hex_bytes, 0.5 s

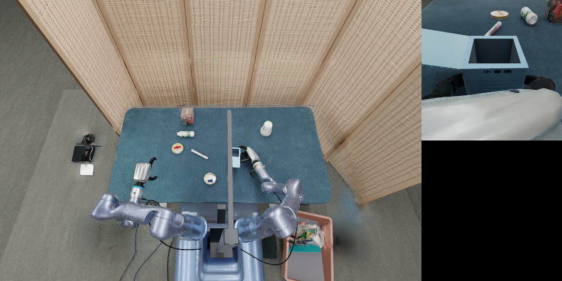R 160 1361 594, -92 38 10, 10 -1 99, 68, tips -1 87 129, -10 143 143, -21 78 98, -34 85 78, -49 82 69. L -323 1211 449, 41 79 46, 1 -51 86, 90, tips -11 73 139, -1 151 141, 12 80 93, 28 85 80, 45 83 72. Camera 1411, -1 89 46, 100 1 0

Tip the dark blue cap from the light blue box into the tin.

7B580081F8027FF8160577F67B484580B8717F0800800800800800800800800800800800800800800800000800800800800800800800800800800800800800800800
